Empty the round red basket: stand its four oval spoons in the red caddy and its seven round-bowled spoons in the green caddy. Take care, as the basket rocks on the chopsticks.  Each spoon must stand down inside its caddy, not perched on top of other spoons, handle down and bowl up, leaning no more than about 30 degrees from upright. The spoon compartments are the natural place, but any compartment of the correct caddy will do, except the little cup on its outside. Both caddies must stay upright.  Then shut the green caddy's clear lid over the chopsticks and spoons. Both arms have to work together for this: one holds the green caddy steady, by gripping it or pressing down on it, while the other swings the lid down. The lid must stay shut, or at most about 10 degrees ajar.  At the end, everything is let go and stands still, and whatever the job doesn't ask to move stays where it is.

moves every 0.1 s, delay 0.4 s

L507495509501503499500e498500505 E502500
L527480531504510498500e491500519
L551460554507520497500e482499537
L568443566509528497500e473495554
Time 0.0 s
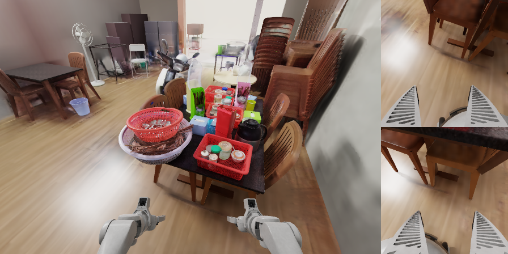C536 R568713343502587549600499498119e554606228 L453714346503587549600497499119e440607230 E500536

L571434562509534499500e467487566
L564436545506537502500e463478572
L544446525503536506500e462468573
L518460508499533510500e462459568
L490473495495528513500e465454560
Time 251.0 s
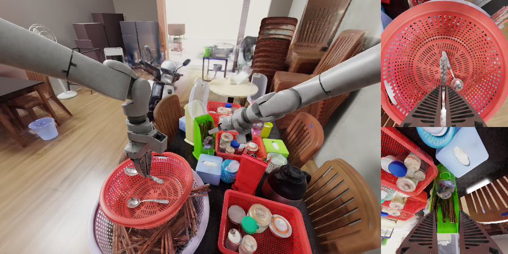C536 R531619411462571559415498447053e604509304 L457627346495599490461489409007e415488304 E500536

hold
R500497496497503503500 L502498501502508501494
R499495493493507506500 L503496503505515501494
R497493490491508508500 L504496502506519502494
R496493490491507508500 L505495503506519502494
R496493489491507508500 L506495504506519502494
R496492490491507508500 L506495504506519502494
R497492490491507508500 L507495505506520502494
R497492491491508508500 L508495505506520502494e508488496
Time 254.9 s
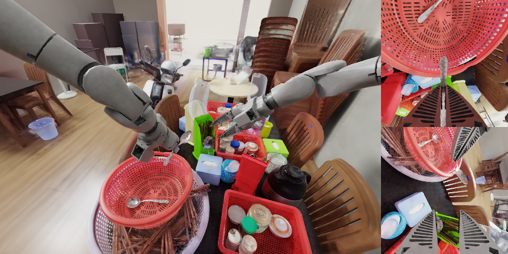C536 R528602387439573532448433553053e618511291 L484613367522584549422485560007e423472296 E500536

R499495493493506506500e503499495 L510497507505514502494e494505502
R500496494495505504500 L508498506504511501494e492506502
R499494495495505505500 L508498506503511501494
R498494494493506506500 L510497506504515502494
R499497494495505505500 L507499506503511501494
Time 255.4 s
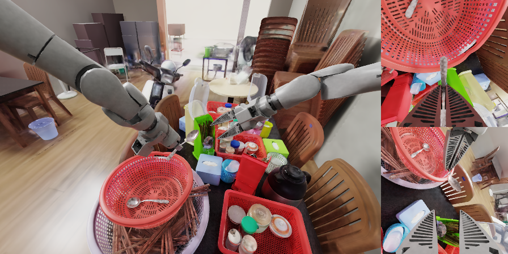C536 R527600384435570530460435565053e620512288 L489611370530581549437478575007e423472296 E500536

R499496495495504504500 L508498506503510500494e494507503
R499495495494505505500 L510497506504512501494e493508503
R499496495495505505500 L508498506504512501494
R499496494495505505500 L507499504503511501494
R499496494495505504500 L508498504503510500494
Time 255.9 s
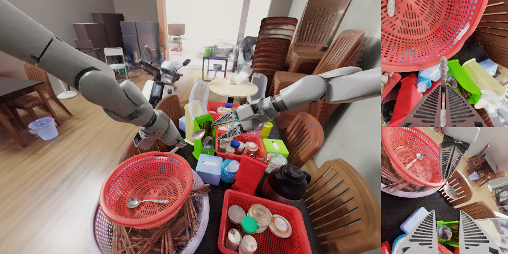C536 R527598381432567530472439574053e622512285 L493610373539579547455472585007e422474297 E500536

R500496495496504504500 L508498504503509500494
R499496496496504504500 L507499504503509501494
R499498498498502502500 L505500502502506500494
R499498498498502501500 L504500501501505500494e493507501
R499498497497502502500 L505499501502506500494e492507502
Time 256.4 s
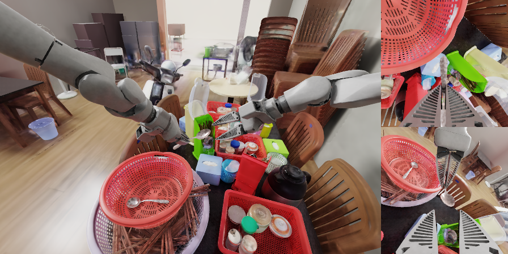C536 R527596378429564530485445582053e624513282 L497608377547577544474465590007e420476298 E500536

R500498496497503503500 L503499503502506500494
R500498496497502503500 L504500501501506500494
R499498498498502502500 L504500501501505500494
R499498499498502502500 L504500501502505501494
R499498499498502502500 L504500501502505500494
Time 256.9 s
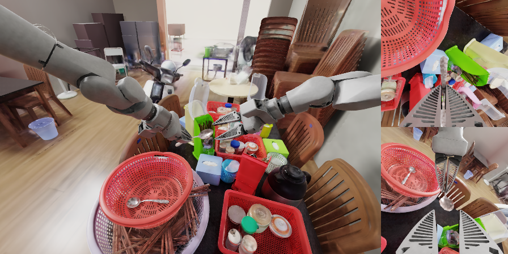C536 R526595377428562530490448585053e625514280 L498608378550576542483462591007e419478299 E500536

R500498498498502502500 L504500500501504500494e495505502
R499498497 L503500500500504500494
R499498498499501501500 L502500500501504500494
R499499498499501501500 L502500501501504500494
R500499498498502502500 L504500500501504500494
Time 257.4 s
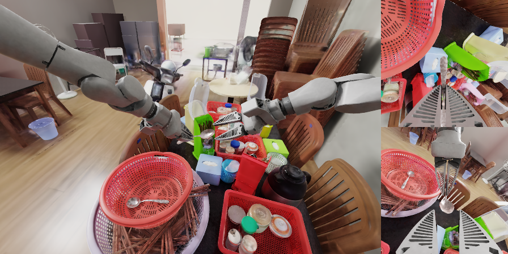C536 R526594376427561530496451587053e626515279 L500607379553575540491459591007e419479300 E500536

R499499498498502502500 L503500500501503500494
R499499498 L504500499501504500494
R499499498499501501500 L504500500501504500494
R500498499498501502500 L504500500501504500494
R500498499498502502500 L504499499501504500494
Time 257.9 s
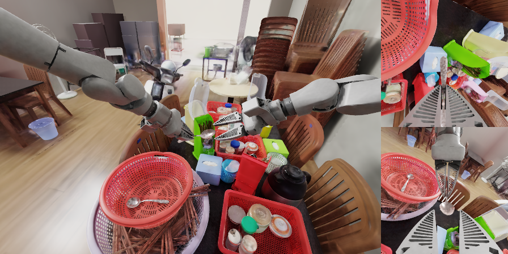C536 R526593375426560531499454589053e627515277 L501607380554575538496457590007e418480301 E500536

R500499499 L504499499501504500494
R499499499499501501500 L504499499501504500494
R499498501 L503500499
L503500499
L503500498
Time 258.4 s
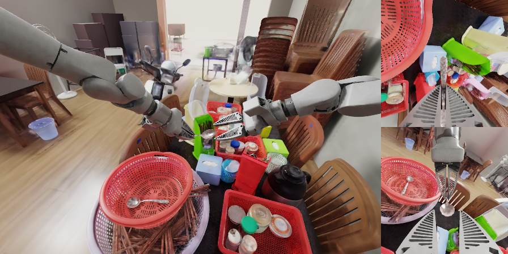C536 R526593374425559530502456590053e627516276 L502606381556575536501456590007e419481301 E500536

L503500498
L502500498
hold
hold
hold
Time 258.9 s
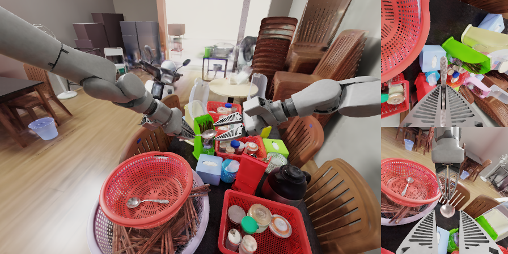C536 R526593374425559530503457590053e627516276 L502606381557574535503455589007e419481302 E500536

R496504502
R491507504500501501500
R489509504
R488510503499501501500
R488510504
R489511504499501501500
R490510503
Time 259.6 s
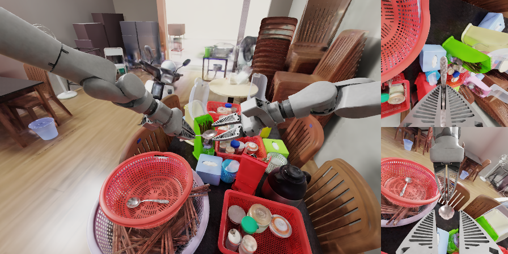C536 R524594375425558531504457590053e627516278 L502606381557574535504455589007e419481302 E500536

R494506501
R498502501
R499499501500500500460
R499498501500500501460
R499498500500500501464
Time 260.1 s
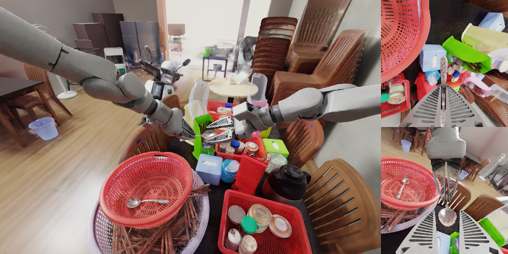C536 R519599376425558531506458591053e624517282 L502606381557574535504455589007e419481302 E500536

R499498500500500500466
R499498500500500500466
R499499500500500500466
L500500500500499500520
L500500500500499500520
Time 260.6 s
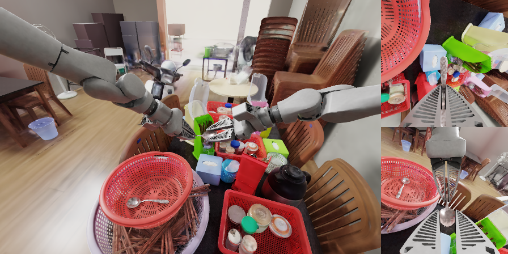C536 R519599377425558531506458591035e624517283 L502606381557574535504455589007e419481302 E500536

L499500501500500500516
L498500503
L498500502
hold
hold
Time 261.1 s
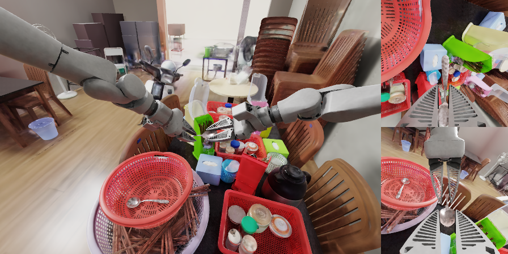C536 R519599377425558531506459591035e624517283 L503606380557574535504455589024e419481302 E500536

R504498499 L496496498
R508496498 L493491496
R511497496 L492488494
R511498496 L492488494
R511497496 L491488494e486497488
R510498496 L492489495e485498488
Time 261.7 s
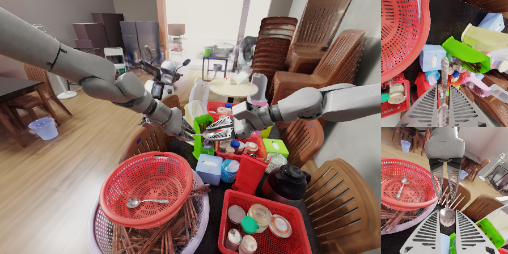C536 R519598377424557532506458591035e624517282 L502605380557574535504455589025e418481301 E500536

R510500500500498496490 L491497494498499501496
R510502503501496493490 L491505492497499503500
R512503507502496491490 L491509490497499504500
R512502507501496491490 L490510489496499504500
R508502505501498494490 L494506493497499503500
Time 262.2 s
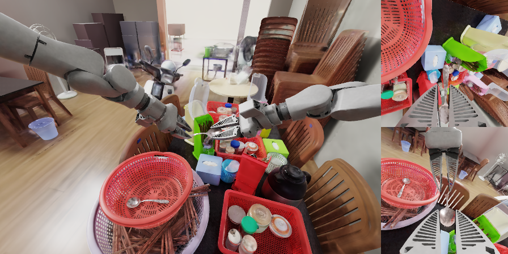C536 R524596376425558531505458591035e626516280 L497600377557575534504456590024e413478296 E500536

R509502505501498493490 L493506493498499503500
R511503506501497492490 L492508491497499503500e496502498
R513502508501496491490 L490510490496499503500e495502498
R513502508501496490490 L490510490496499503500
R509502505501497493490 L493507492498499503500
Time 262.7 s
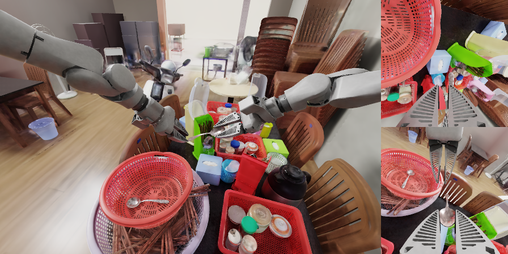C536 R527596378430565528496457590035e624512282 L494603374553579532505460591021e414477295 E500536

R510501505501497494490 L493507492498499503500
R513502506501496492490 L492508491497499503500
R513501508502496491490 L490509490496499503500
R513501507502496491490 L490509489496499504500e497501499
R509501505501497494490 L493506493498499503500e496502499
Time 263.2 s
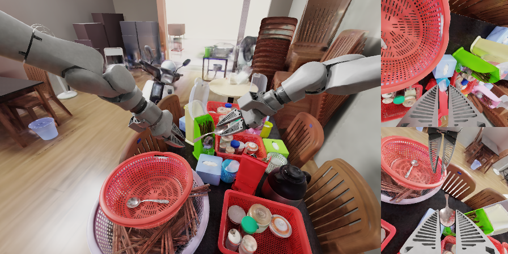C536 R532596381437573526486457589035e621508286 L490606370548583529506464593021e413477294 E500536

R510500505501497494490 L493507492498499502500
R513501505501497492490 L492508490497499503500
R514501506501496491490 L489509489496499504500
R515501508501496490490 L490509489496499504500
R510501505501497494490 L493507493498499502500
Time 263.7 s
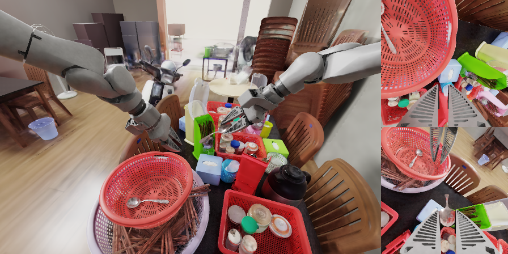C536 R536596384445580524476457587035e618505289 L487609366544586526506468595021e413477294 E500536

R509501504501497494490 L493507492498499502500
R513501504501497492490 L491507491497499503500
R515500506501496491490 L490508490496499504500
R516500507502496490490 L490509489496499504500e497503501
R510500504501497494490 L492506493498499502500e494504500
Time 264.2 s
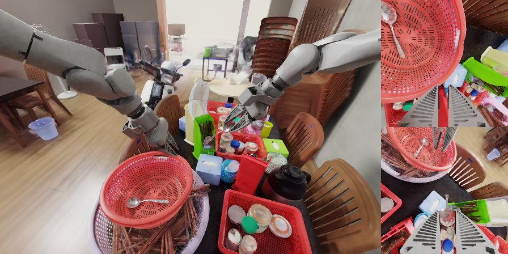C536 R542596387454586522465460585035e614502292 L483613362540589522506473596021e413477294 E500536

R510500503501498494490 L493507492498499502500
R513501504501497492490 L491508490497499503500
R516501505501496490490 L490509489496499504500
R517501506501496490490 L489510488496499504500
R511501503501498494490 L493507492498500502500
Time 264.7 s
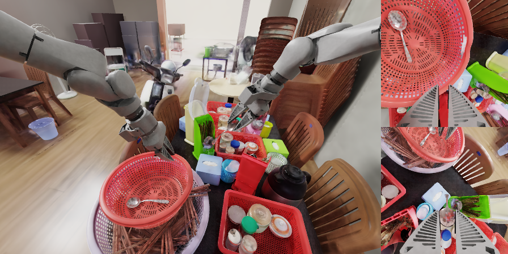C536 R546596389463590522456462582035e611499294 L480616359535592519506477597021e413477295 E500536

R510501502501498494490 L493507491497499502500
R514501503501497492490 L492508489497499503500
R517501503501496491490 L490510488496499504500
R518501504501496490490 L489510488496499504500e500504503
R512501502500498494490 L492507492497499503500e497504502
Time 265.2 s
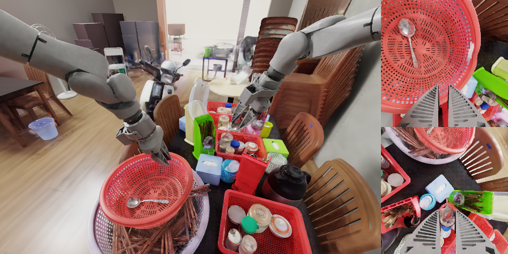C536 R551595391473594522448467578035e608496297 L476619355531594516506481598021e414477295 E500536

R511501501500498494490 L493506493498499502500
R514502501501497492490 L492508490497499503500
R516501502501496490490 L490510489496499504500
R516501502501496490490 L490511488496499504500
R512501501501498494490 L493507493497499503500
